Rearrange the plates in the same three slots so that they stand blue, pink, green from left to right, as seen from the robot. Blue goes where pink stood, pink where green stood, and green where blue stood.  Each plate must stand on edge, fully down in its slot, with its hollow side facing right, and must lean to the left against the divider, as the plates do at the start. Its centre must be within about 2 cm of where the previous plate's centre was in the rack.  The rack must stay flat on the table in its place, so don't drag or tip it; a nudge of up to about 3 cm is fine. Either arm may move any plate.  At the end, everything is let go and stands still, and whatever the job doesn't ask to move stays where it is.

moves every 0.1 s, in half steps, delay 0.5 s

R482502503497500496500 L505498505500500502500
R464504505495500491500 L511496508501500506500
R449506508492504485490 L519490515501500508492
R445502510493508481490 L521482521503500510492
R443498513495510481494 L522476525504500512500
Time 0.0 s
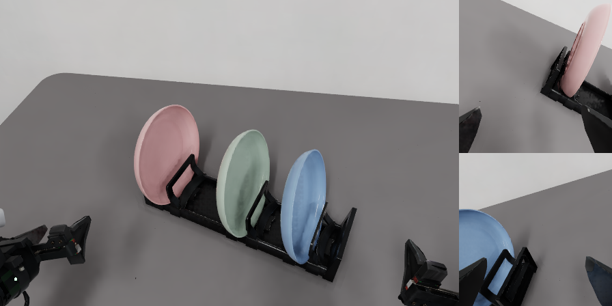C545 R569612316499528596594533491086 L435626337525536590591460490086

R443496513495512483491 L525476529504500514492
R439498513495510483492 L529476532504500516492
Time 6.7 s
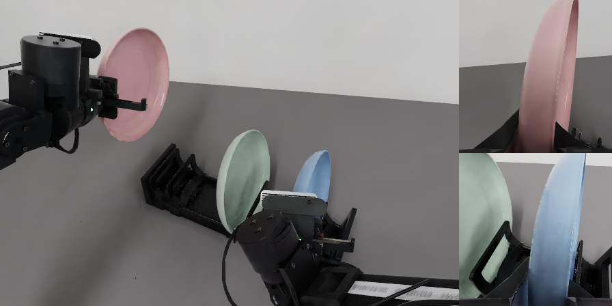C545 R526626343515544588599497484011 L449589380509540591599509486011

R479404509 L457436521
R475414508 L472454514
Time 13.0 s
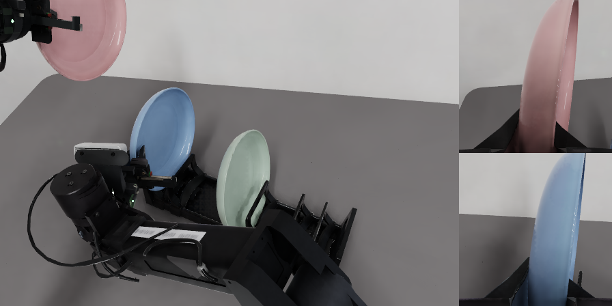C545 R460619373513515598599496488011 L432564390511539591598508485011

R500520500495500493490
R500520500495500493490
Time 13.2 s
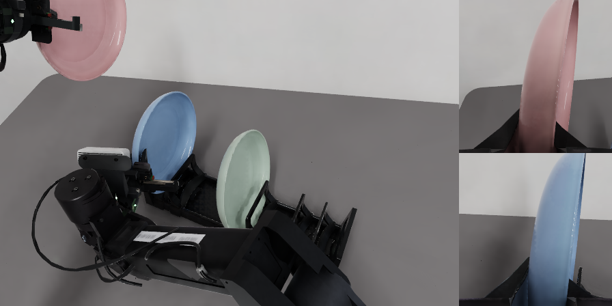C545 R461622373513515598599496487011 L432564390511539591598508485011

R500518500497500494490
R500518500497500494490
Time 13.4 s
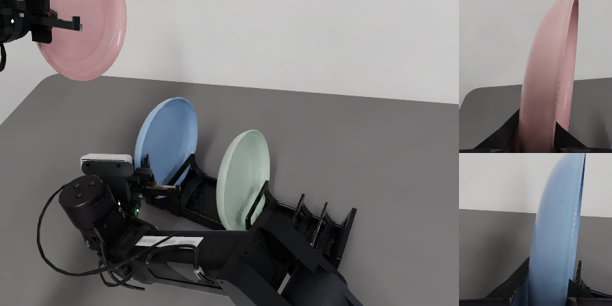C545 R461625373513515598599495487011 L432564390511539591598508485011

R500518502
R500508502
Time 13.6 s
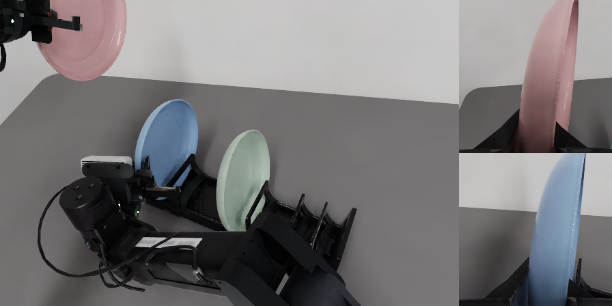C545 R461626373514516598599493487011 L432564390511539591598508485011

R500506500
R500506500
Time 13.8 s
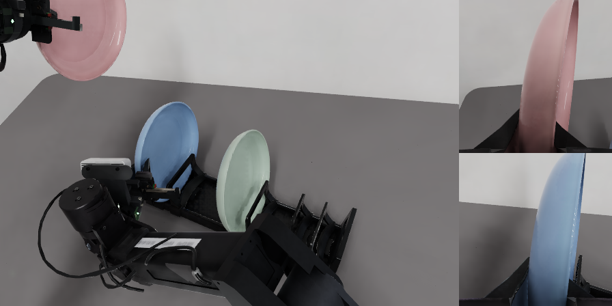C545 R461628373514517598599491488011 L432564390511539591598508485011

R500506500
R500506500
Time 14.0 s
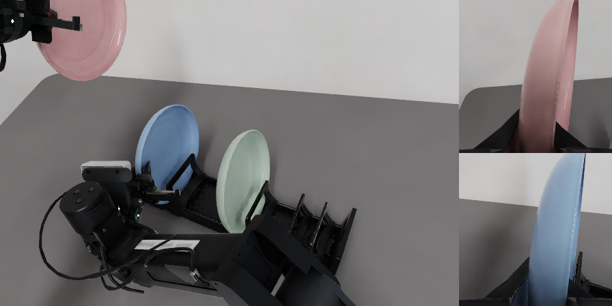C545 R461629373514517598599490487011 L432564390511539591598508485011

R500506500
R500506500
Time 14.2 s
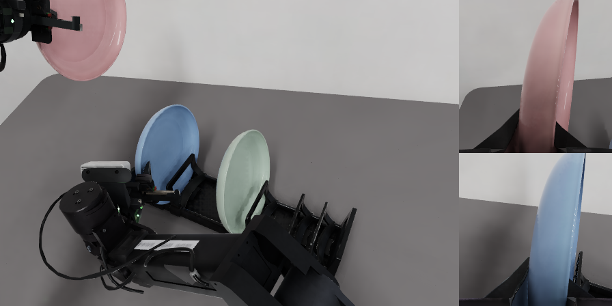C545 R461629373514517598599489487011 L432564390511539591598508485011

R500506500
R500504500
R500504500
R500504500
R500504500
R500504500
hold
R500504500
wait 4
R498502500500500498508
hold
R500500500500500500515
R500500498500500500515
R502492486502504500525
R500482474502504502518
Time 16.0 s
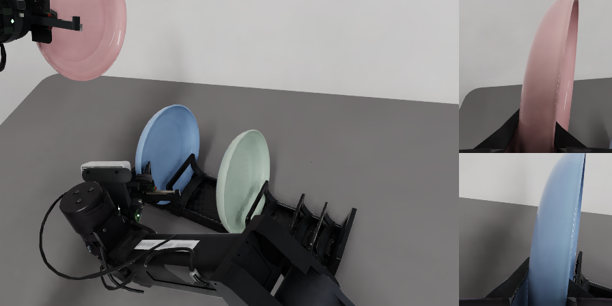C545 R461630373514517597599489487011 L432564390511539591598508485011

R494476448502502502519
R491466430505502503511
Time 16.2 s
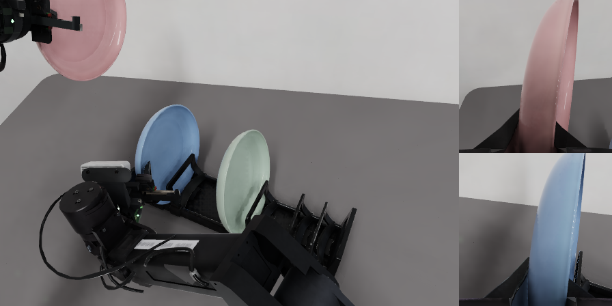C545 R461630373514517597599488488013 L432564390511539591598508485011

R493468440505504503506
R505468441501506504500
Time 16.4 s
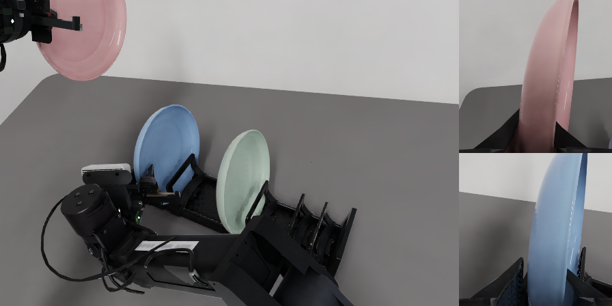C545 R461632373513518597599487489028 L432564390511539591598508485011

R521468436497506505500
R528464433497508505500
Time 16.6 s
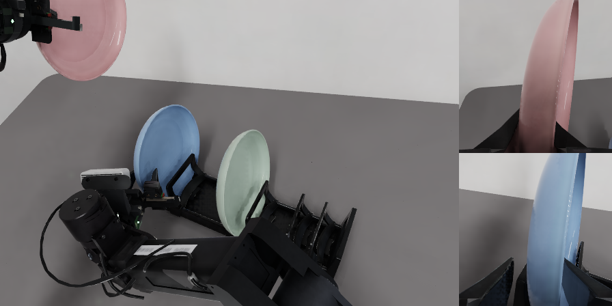C545 R460632369513519597598486489045 L432564390511539591598508485011

R537466440493506505500
R555470447488506504500
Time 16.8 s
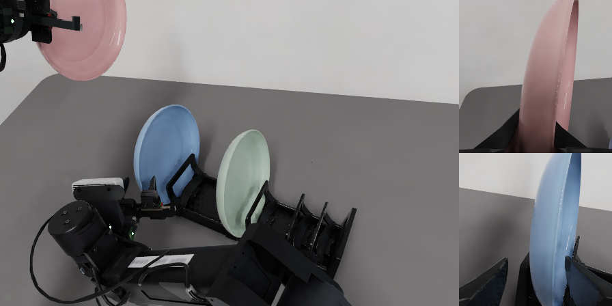C545 R458630362512518598599486490051 L432564390511539591598508485011

R566468454487508506500
R548476468493506505500
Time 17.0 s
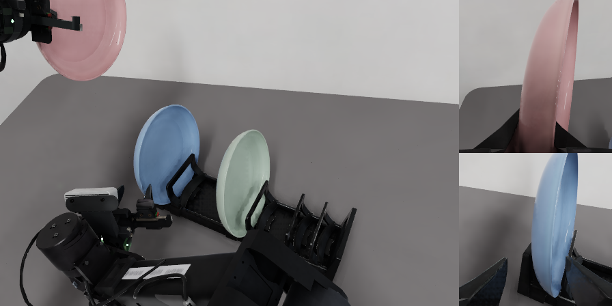C545 R459630358513520597599486490051 L432564390511539591598508485011

R548478470490504503500
R558476471488502504500
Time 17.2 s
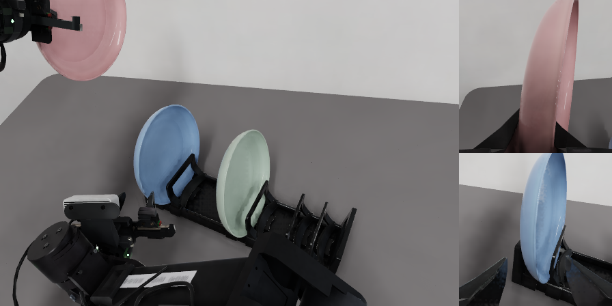C545 R462627352513523597599487489051 L432564390511539591598508485011

R568468469488504504500
R551472478493504505500
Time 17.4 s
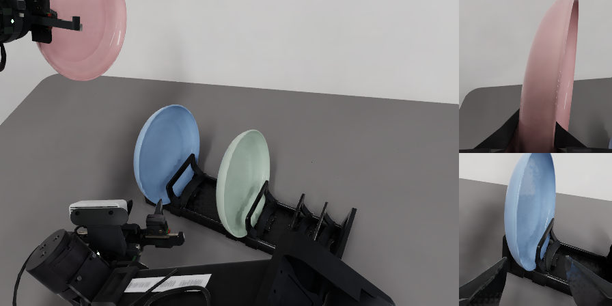C545 R469625346515528595598487488051 L432564390511539591598508485011

R546480485492504503500
R545482489492504503500
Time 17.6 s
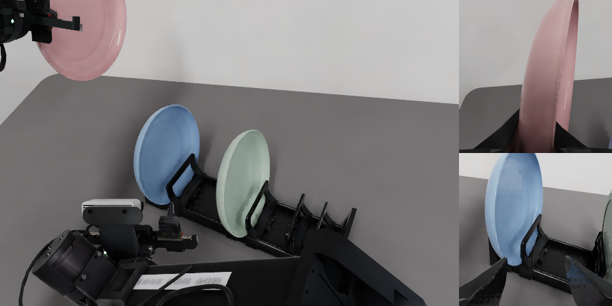C545 R473625343516532593598487488051 L432564390511539591598508485011

R541480492494504503500
R534480495
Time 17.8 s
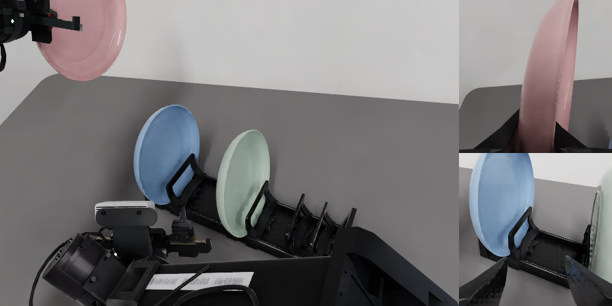C545 R477623341516535592598487488051 L432564390511539591598508485011

R528482496498502502500
R524482496
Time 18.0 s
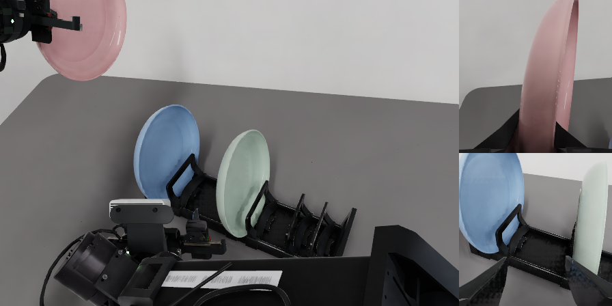C545 R483622339516539590598488488051 L432564390511539591598508485011

R520482497500502502500
R518482497500502502500
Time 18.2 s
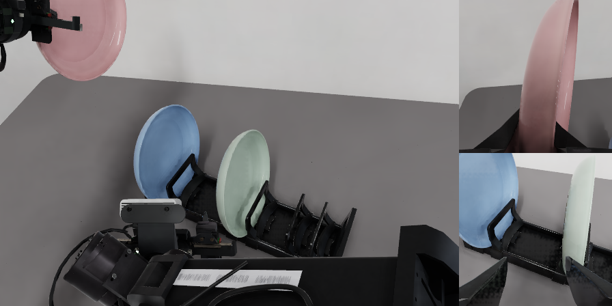C545 R486621337517542589598488487051 L432564390511539591598508485011

R518482497500502502500
R518482497500502502500
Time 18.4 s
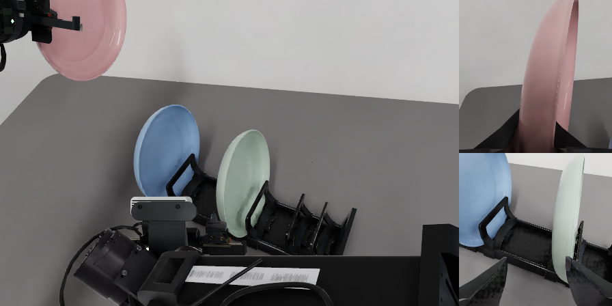C545 R489621337517543588598488487051 L432564390511539591598508485011

R516484500
R510484500
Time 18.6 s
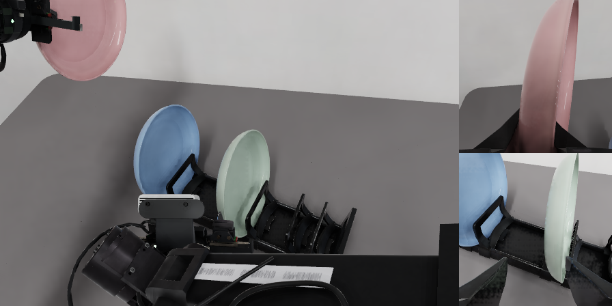C545 R491620337517545588598488487051 L432564390511539591598508485011

R504484501
R502484502
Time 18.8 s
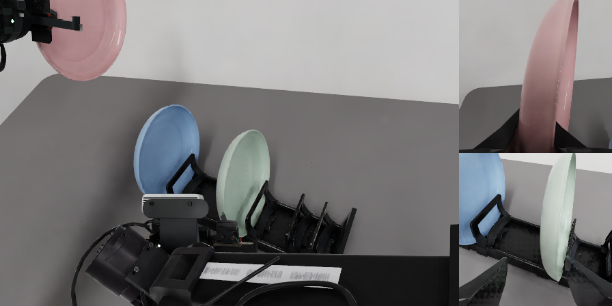C545 R492620337517546587598488487051 L432564390511539591598508485011

R502484502
R502484502
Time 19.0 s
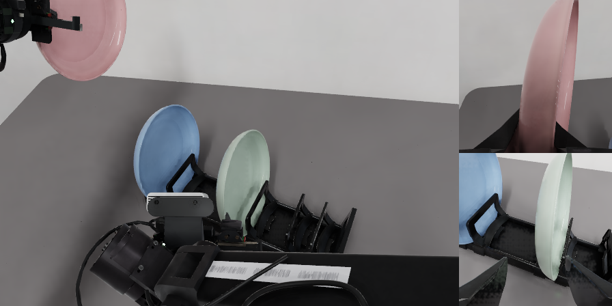C545 R494620336518547587598488486051 L432564390511539591598508485011

R502486500
R502490500
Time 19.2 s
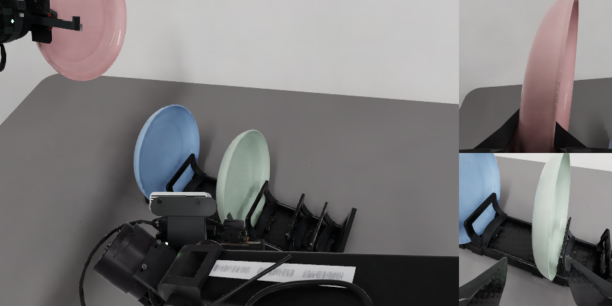C545 R494620336518547587598488486051 L432564390511539591598508485011

R502492500
R500496500
hold
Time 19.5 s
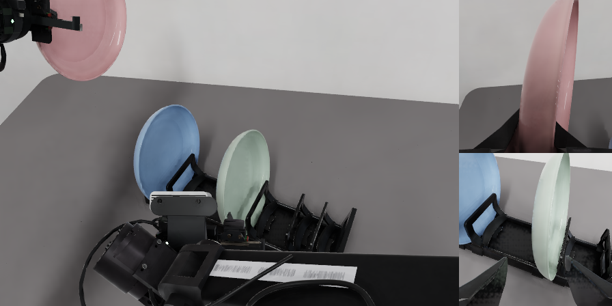C545 R494619336517547587598489486051 L432564390511539591598508485011

hold
hold
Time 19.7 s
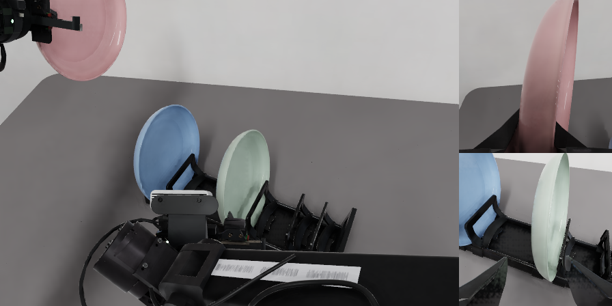C545 R494618336518546587598489486051 L432564390511539591598508485011

hold
R504504512
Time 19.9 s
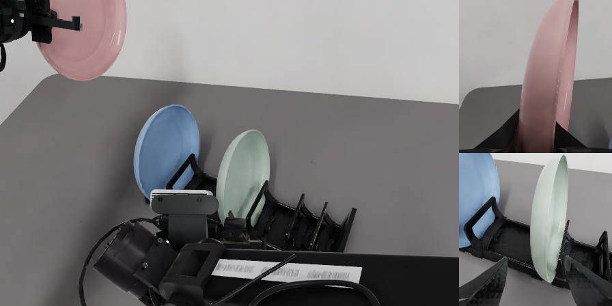C545 R494618336518546587598489486051 L432564390511539591598508485011

R505510521
R509522545501498504500
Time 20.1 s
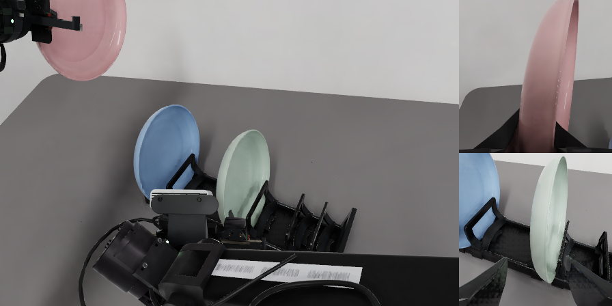C545 R494618336518545587598489486051 L432564390511539591598508485011

R514534563
R512538567499498506492
R507536562501498506492
R504530552501496506487
